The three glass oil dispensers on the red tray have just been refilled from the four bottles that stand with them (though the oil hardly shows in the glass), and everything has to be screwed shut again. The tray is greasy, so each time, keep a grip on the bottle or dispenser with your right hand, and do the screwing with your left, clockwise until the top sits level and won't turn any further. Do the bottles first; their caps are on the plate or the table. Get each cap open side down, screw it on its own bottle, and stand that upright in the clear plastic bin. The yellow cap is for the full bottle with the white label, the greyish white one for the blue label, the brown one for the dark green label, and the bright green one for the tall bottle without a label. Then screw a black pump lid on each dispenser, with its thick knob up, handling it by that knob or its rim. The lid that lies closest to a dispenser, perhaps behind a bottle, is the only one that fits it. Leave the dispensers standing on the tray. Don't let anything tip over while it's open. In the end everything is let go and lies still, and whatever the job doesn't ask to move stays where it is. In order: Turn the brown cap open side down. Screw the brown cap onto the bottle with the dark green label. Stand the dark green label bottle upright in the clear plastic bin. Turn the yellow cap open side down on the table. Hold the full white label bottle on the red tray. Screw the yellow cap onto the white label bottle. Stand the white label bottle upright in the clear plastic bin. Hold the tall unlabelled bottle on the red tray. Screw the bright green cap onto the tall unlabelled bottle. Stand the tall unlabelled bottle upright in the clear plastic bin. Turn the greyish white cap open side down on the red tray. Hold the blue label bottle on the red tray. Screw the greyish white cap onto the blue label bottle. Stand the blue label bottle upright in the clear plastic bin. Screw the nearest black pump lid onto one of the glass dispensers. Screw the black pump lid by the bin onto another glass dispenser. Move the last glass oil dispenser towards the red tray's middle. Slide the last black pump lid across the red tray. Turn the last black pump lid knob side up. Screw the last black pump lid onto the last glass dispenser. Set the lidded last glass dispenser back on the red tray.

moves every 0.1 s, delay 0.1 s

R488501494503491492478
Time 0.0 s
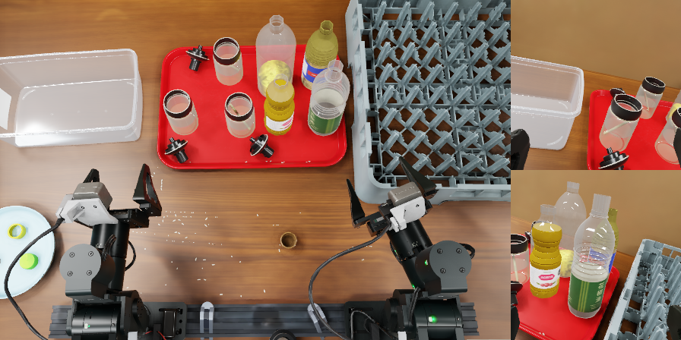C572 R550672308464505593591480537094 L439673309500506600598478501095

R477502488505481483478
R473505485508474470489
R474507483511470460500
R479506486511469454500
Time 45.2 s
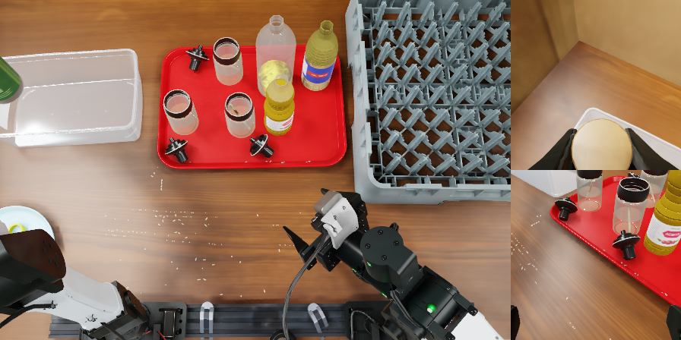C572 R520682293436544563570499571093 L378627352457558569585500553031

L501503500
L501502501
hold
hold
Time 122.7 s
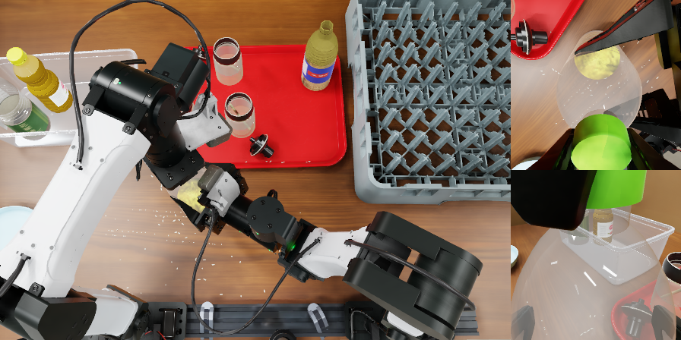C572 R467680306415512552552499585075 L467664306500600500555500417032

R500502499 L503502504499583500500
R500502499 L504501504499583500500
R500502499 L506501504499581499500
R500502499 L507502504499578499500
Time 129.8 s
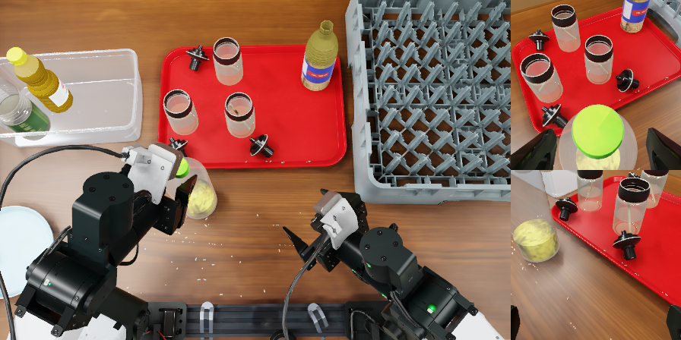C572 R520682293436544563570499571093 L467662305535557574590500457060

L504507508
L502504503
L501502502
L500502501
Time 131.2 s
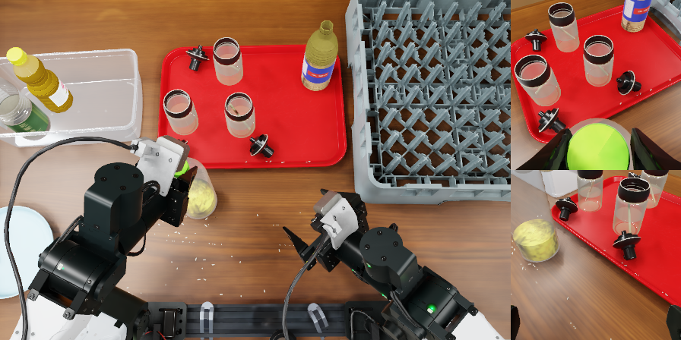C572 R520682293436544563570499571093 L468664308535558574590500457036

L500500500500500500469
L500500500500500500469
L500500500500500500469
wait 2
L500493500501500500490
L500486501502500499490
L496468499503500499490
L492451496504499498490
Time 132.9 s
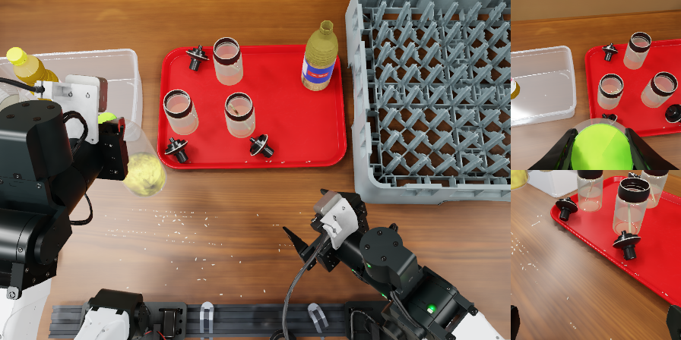C572 R520682293436544563570499571093 L444637318503563577600500496031

L444450544508474501490
L446456545508480501490
L445469545506487501490
L443477546506492501490
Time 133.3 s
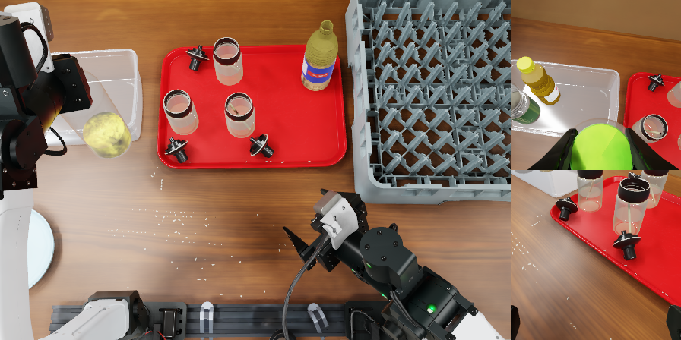C572 R520682293436544563570499571093 L427630335482565574597500523031

L443481541508495502490
L445480537509497503490
L459477525509499503490
L470473517509500504490
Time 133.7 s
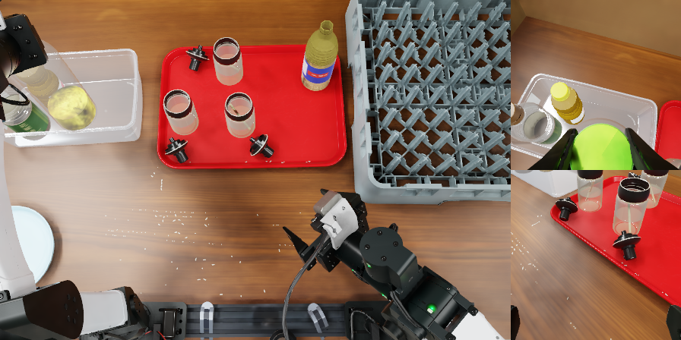C572 R520682293436544563570499571093 L405634350473565571594500535031

L486470508509501504490
L494468504509502504490
L498468502509502504490
L498469501508502504490
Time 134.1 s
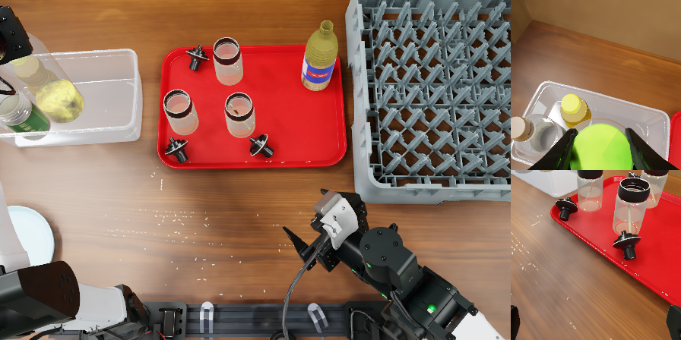C572 R520682293436544563570499571093 L402634352473565571594500535031

L497470501508501504490
L497470501508501503490
L497476500507501503490
L498484499504501502490
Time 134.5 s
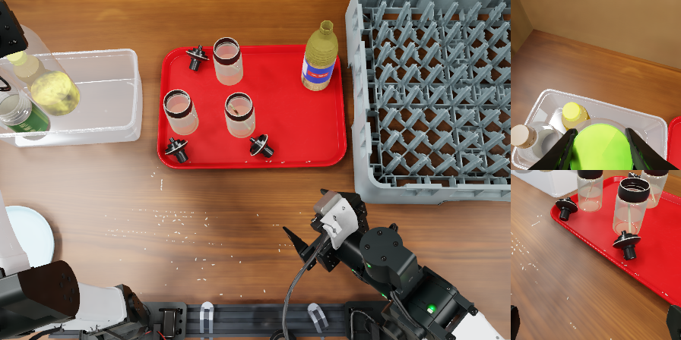C572 R520682293436544563570499571093 L401629352473561574594500535031

L500492498
L501494497
L501497497
L501498497
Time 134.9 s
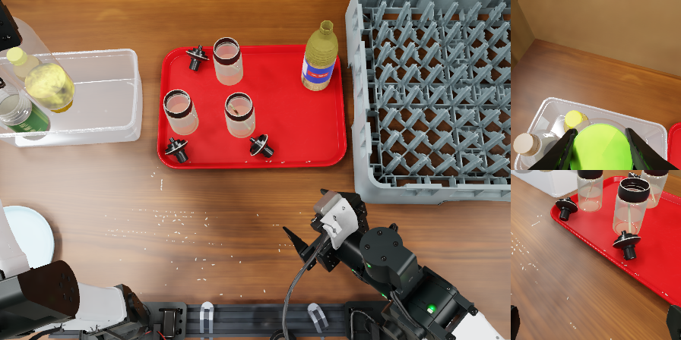C572 R520682293436544563570499571093 L401627353473559576594500534031

L501498497
L501497498
L500497498
L500497498
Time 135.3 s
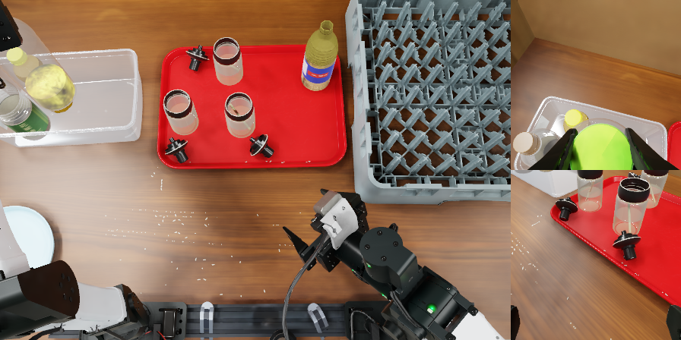C572 R520682293436544563570499571093 L401627352473560576594500534031

L500497499
L501497499
L500497499
L500497499
hold
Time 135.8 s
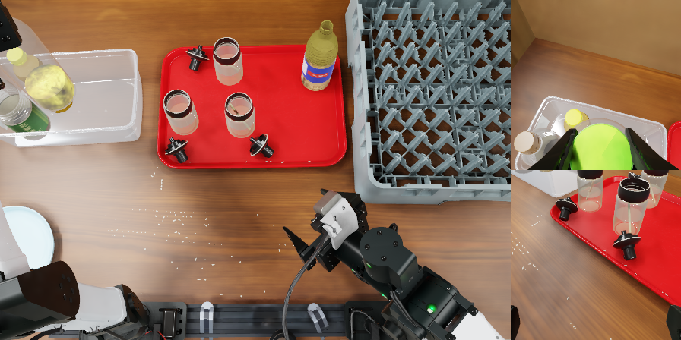C572 R520682293436544563570499571093 L401627352473559576594500534031

hold
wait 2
L501508498
L501515496498500499490
L502533494497500499490
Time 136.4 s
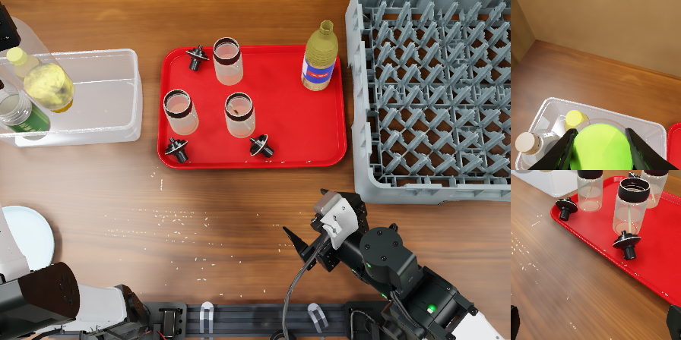C572 R520682293436544563570499571093 L401626352472558576594500534031

L501552494495500498490
L501570496494500497490
L501579497493500497490
L501578497494500498490
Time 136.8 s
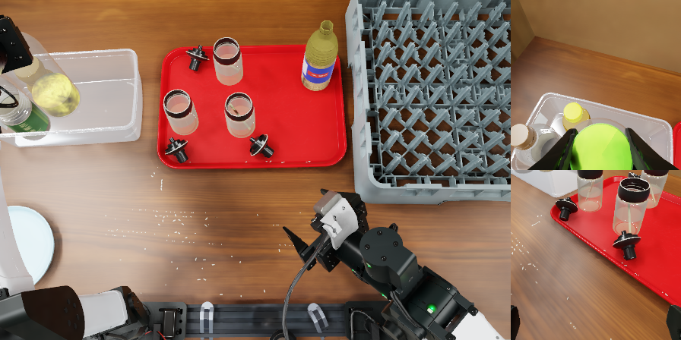C572 R520682293436544563570499571093 L401636350472557577594500534031

L502575497495500498490
L501564497496500498490
L501557496497500498490
L501544497
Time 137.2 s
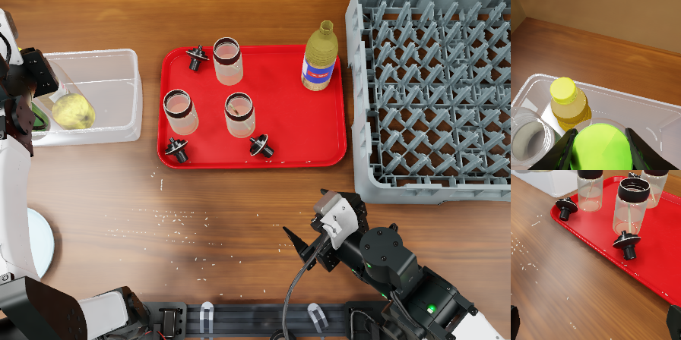C572 R520682293436544563570499571093 L401655351472558577594500534031

L502536497498500499490
L503525497
L503520497
L503516497497500499490
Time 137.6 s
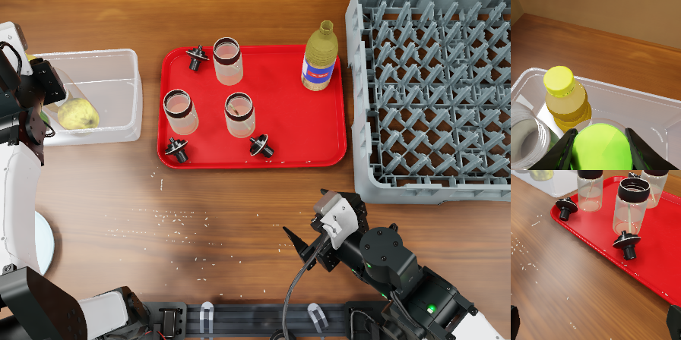C572 R520682293436544563570499571093 L401661351472557577594500534031

L502513497497500499490
L502512497497500499530
L503511496497500499530
L503509496497500499524
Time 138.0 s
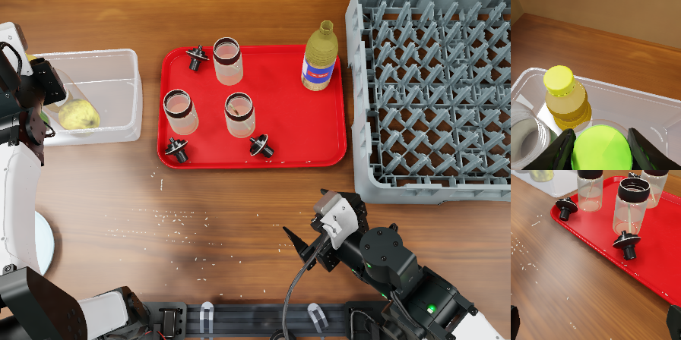C572 R520682293436544563570499571093 L401660351471556578594500534048

L503511496496500499500
L504507489496499498500
L505500481496497498500
L502497465497489497500
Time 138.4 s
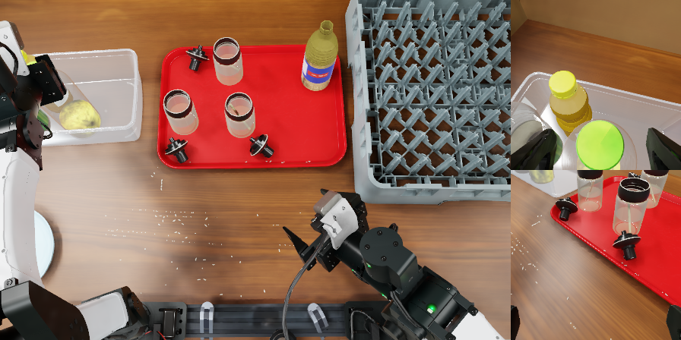C572 R520682293436544563570499571093 L402656348471554579594500534060

L498500453496482495500
L488523442494471492512
L480548437492463489512
L472576435490456486506
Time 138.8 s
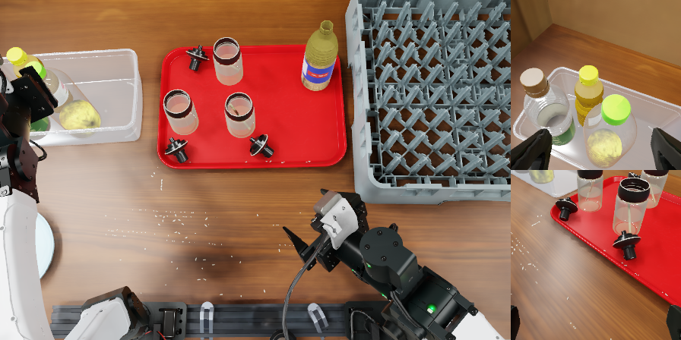C572 R520682293436544563570499571093 L402647334460551576587496549069

L465586434490451485500
L463588434491448486500
L464587432492447486500
L467586431492447487500
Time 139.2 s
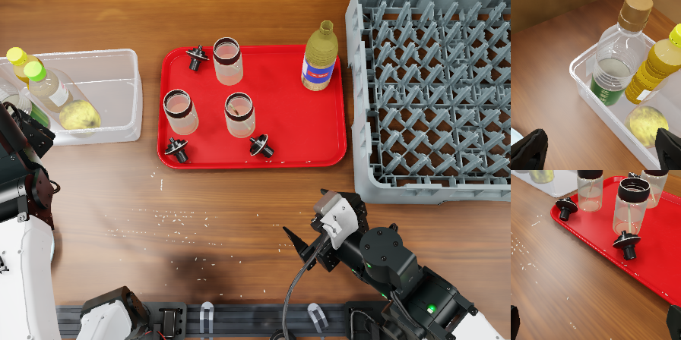C572 R520682293436544563570499571093 L393664316439560552557488581071

L469587430491447487500
L472589429490448487500
L475589427489449487500
L479581429488454488500
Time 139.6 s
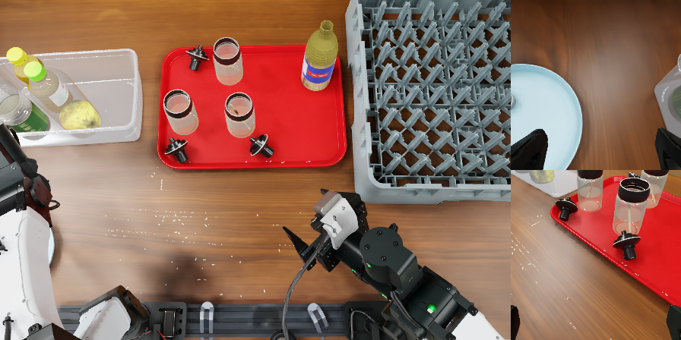C572 R520682293436544563570499571093 L381684298430570515507486599071

L483574433487459489500
L490559444488469491500
L497547455489478493500
L503533469490487495500
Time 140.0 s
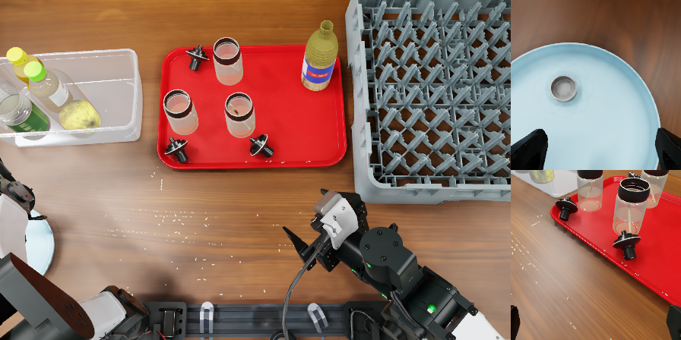C572 R520682293436544563570499571093 L373700283438577485468492594071

L507527477491493496500
L509523481491496496500
L510522482491497496500
L511522481490497496500
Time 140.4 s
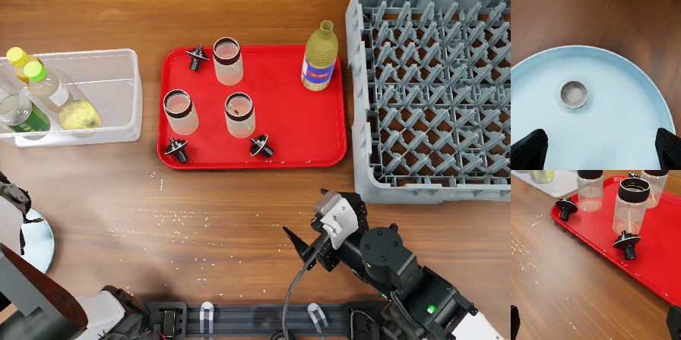C572 R520682293436544563570499571093 L372701281439577482462492592071

L511522482490497496500
L511520483491498496500
L508513488494499497500
L504506494497500498500
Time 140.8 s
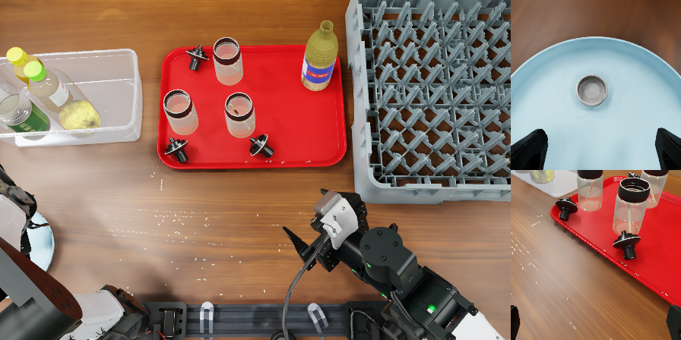C572 R520682293436544563570499571093 L374706277441577475460499592071

L502503497
L502502498
L502502499
L501501499
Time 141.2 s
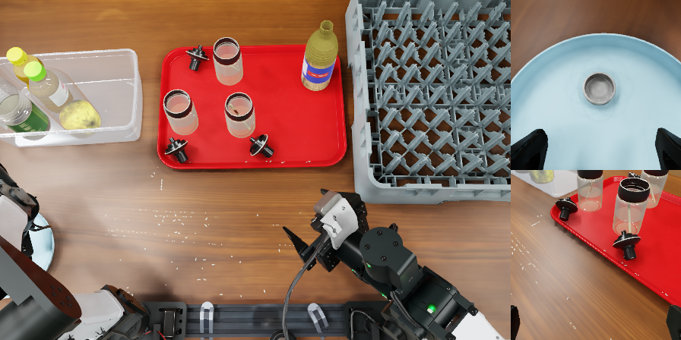C572 R520682293436544563570499571093 L374707276442577474460501591071

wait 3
L499501500499501499500
L498503500498503498500
L493508498497503497500
L488512497498504497500
L482517497500503498500
L481520496500503499500
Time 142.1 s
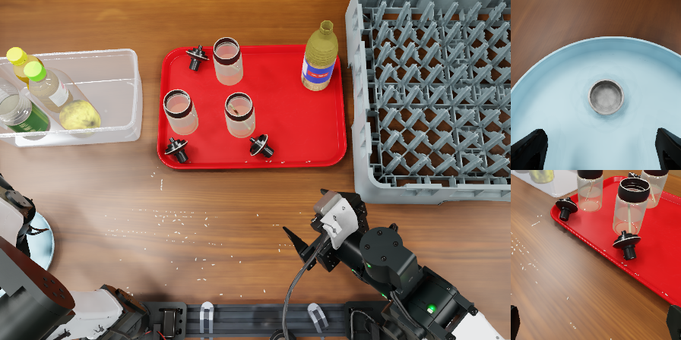C572 R520682293436544563570499571093 L370710274443577472459503591071

L483520496501502499500
L485517497501501499500
L489510500502501500500
L492506503
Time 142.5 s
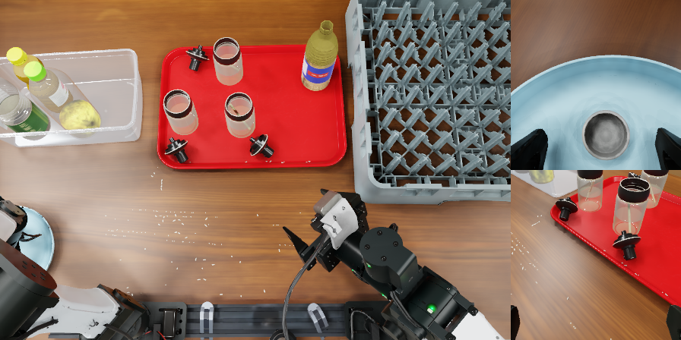C572 R520682293436544563570499571093 L366715272443577471458503591071

L495502505
L497501505
L498500505
L497500505
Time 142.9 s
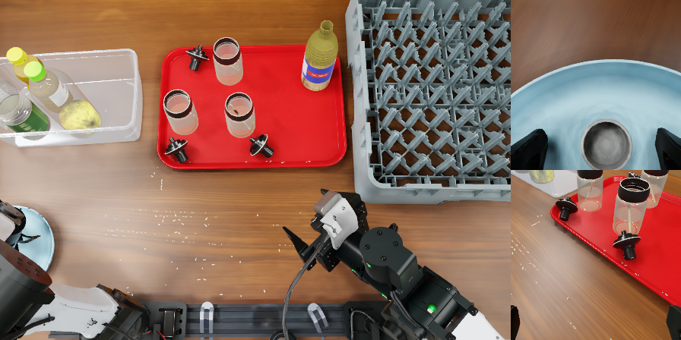C572 R520682293436544563570499571093 L365716271443577471458503591071

L497500505
L498500505
L499500505
L499500503
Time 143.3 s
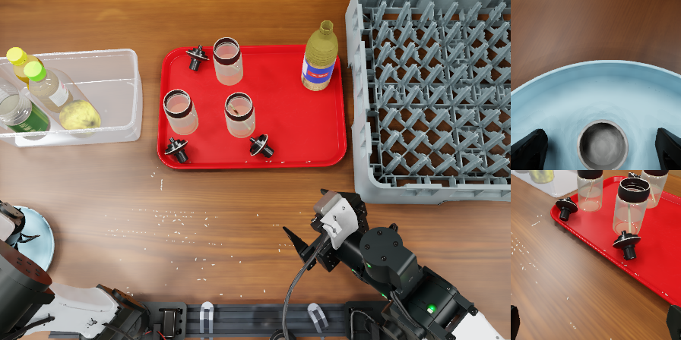C572 R520682293436544563570499571093 L364716272443577472459502591071

L499499502
L499499502
hold
hold
